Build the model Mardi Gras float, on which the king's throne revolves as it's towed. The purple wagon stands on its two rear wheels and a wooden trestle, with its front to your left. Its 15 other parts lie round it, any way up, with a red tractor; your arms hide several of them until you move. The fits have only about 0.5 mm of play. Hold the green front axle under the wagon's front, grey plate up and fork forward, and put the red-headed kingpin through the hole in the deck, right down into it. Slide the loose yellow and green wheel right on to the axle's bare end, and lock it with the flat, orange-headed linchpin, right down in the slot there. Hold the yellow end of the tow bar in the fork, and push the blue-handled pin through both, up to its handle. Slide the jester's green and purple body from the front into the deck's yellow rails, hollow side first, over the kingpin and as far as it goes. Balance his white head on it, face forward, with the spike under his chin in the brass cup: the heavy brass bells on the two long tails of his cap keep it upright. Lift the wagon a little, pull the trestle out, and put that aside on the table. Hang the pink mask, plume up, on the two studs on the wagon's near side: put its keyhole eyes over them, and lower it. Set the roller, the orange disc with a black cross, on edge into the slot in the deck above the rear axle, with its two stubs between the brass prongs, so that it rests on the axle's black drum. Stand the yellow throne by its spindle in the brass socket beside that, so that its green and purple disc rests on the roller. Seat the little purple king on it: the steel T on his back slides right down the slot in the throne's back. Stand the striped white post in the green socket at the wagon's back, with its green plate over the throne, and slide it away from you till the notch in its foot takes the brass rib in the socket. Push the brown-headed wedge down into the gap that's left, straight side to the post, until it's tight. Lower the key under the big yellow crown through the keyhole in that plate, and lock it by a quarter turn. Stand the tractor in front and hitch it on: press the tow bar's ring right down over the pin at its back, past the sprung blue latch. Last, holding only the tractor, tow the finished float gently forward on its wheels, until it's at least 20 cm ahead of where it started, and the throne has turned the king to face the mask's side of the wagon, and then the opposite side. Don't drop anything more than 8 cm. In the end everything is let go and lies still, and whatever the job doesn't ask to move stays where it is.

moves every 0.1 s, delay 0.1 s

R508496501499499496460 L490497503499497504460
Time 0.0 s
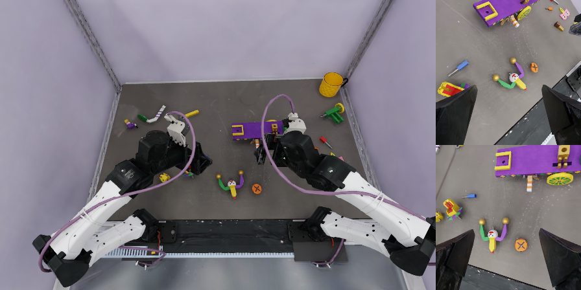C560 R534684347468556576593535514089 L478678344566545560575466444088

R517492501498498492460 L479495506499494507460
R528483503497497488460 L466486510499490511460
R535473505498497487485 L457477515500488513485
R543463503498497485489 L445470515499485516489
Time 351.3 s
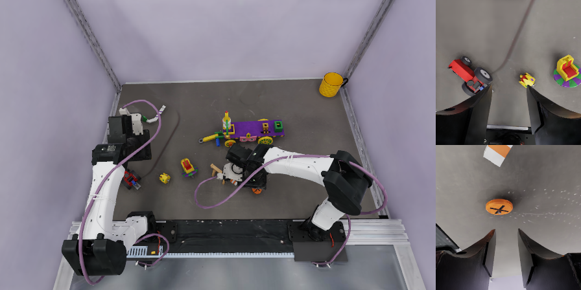C560 R532726333498600507509493599029 L423694355495579561600502505046

R482497502501498509500
R480497506503499510500
R480497506503500510500
R481497506503500510500
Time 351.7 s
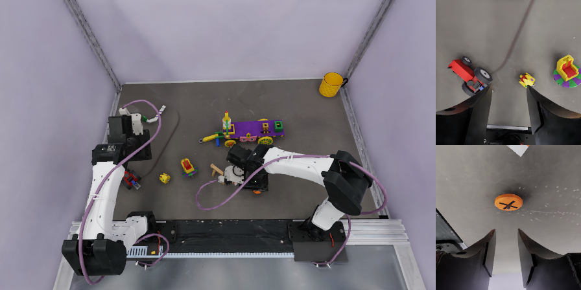C560 R533726331499600502506498600029 L423694355495579561600502505046

R482497506503500509500
R482497506503500509500
R482497506503500509500
R483497505503500508500
R487496504502500507500
R491496503502500505500
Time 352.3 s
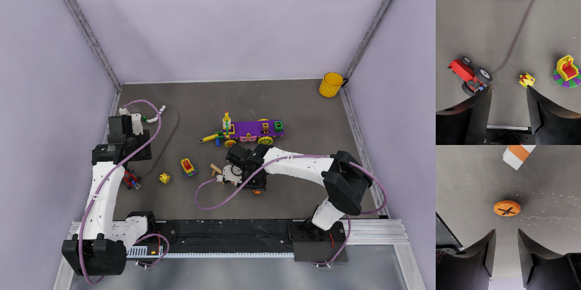C560 R530726331495600503506498600029 L423694355495579561600502505046

R495496502501500503500
R498497502
R500498501
hold
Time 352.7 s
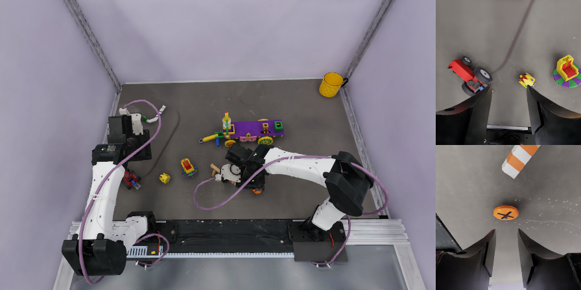C560 R528725332491600504506497600029 L423694355495579561600502505046

hold
hold
hold
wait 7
R498505500501501500537
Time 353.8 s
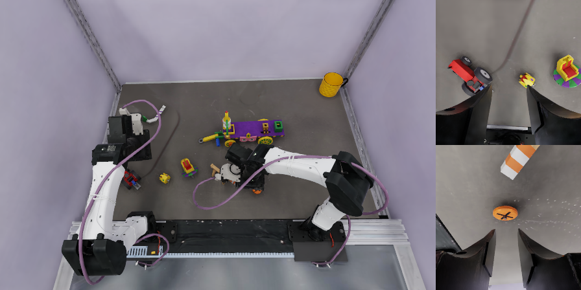C560 R528725332491600504506497600029 L423694355495579561600502505046

R496510500502501500537
R496510500502501500527
R497510500
R498516500
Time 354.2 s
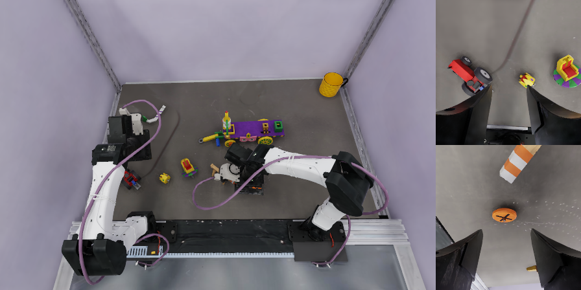C560 R527725332489599505505496600066 L423694355495579561600502505046

R499522501501501499500
R500527500
R502531498500501497500
R504529497499501496500
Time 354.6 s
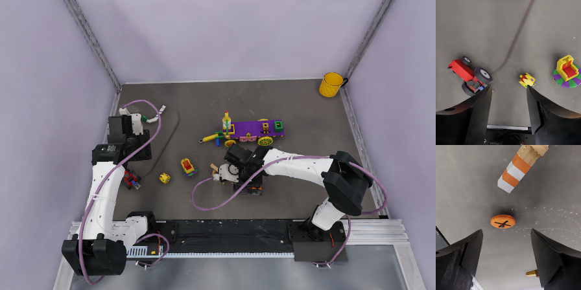C560 R526728333488599506505495600066 L423694355495579561600502505046

R505527497499501495500
R506521497499501495500
R506517497499501496500
R505514497499501496500
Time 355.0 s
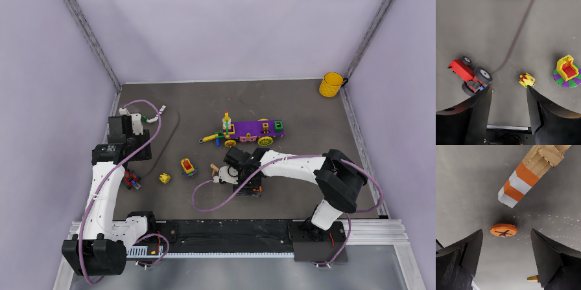C560 R526732333489599505505495600066 L423694355495579561600502505046

R506513496500501496500
R506512496499501496500
R506512496499501496500
R506511496499501497500
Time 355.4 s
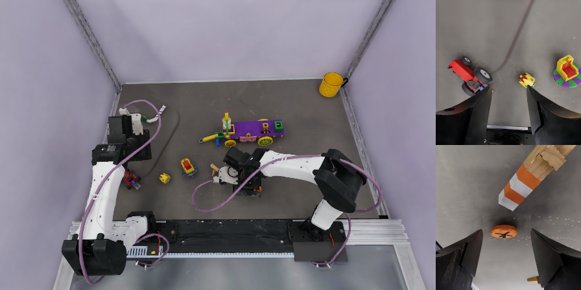C560 R526733333490599505505496600066 L423694355495579561600502505046

R504507497
R502503499
hold
hold
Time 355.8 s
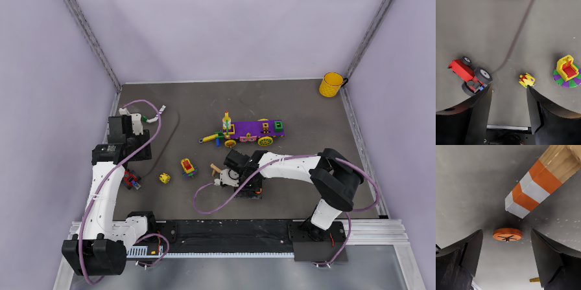C560 R527735332492600504505497600066 L423694355495579561600502505046

hold
hold
hold
R500499500500500500460
R500499500500500500460
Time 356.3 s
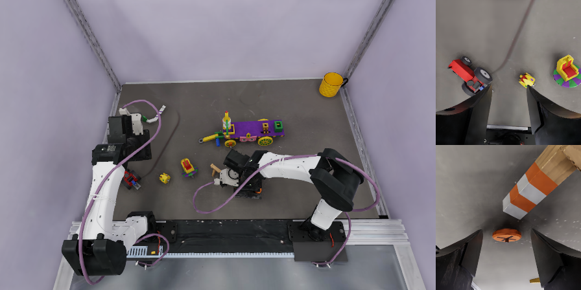C560 R527735332492600504506496600061 L423694355495579561600502505046

R500499500500500500460
R500499500500500500462
R501499499500500499462
R502499499499500499462
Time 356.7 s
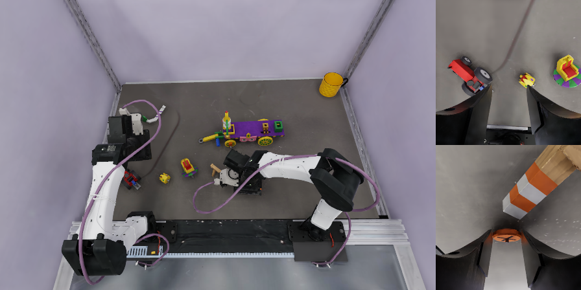C560 R527735332492600504506496600038 L423694355495579561600502505046

R503495498
R503491498499501498490
R501486502501502500490
R499480507503504501490
R493473517507507506490
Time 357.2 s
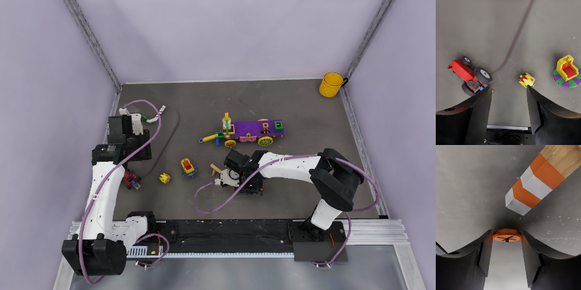C560 R528735331494600503507497600038 L423694355495579561600502505046

R488467526511511509490
R486462537516516513490
R485458547520521516490
R486453558524527521490
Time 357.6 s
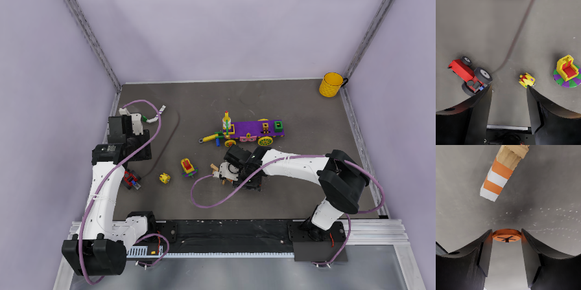C560 R526729336488599512516489598038 L423694355495579561600502505046

R484448568528531525490
R485444574530533529490
R487441576532534531490
R492442575532534532490
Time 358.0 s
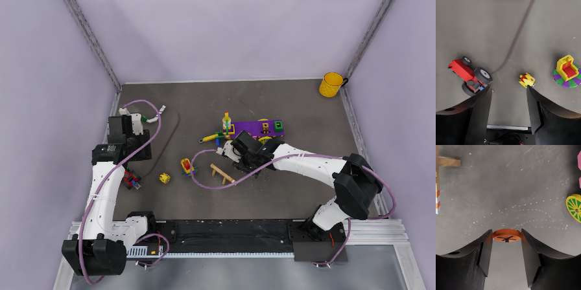C560 R524719351478590537545475586038 L423694355495579561600502505046

R497443574533534533490
R505449570532534533490
R511453566532534534490
R517454561532533535490
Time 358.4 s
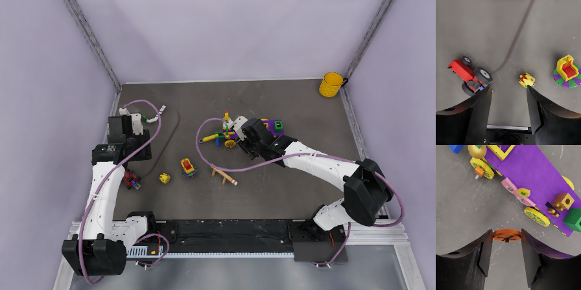C560 R525709369474570566575471560038 L423694355495579561600502505046

R521451559534533536490
R527452553535531536490
R531454548535531536490
R531464537531526531490
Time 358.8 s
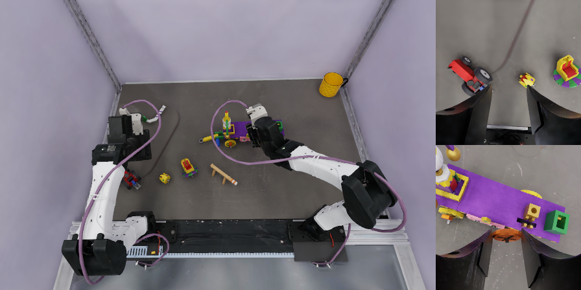C560 R531706381481551584593481532038 L423694355495579561600502505046

R528471530527522526490
R520481522520515519490
R514493516514510513490
R509504511508506507490
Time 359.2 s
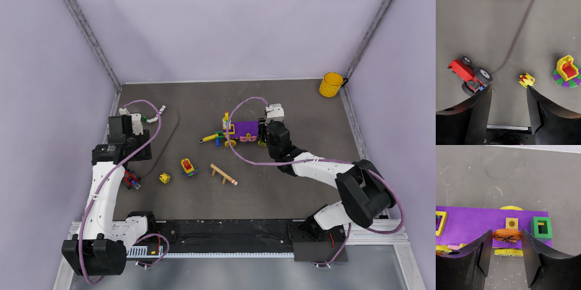C560 R539705389493529595600498508038 L423694355495579561600502505046

R506510507504504503490
R504504506504503502490
R503496506505503502490
R503490507506502503490
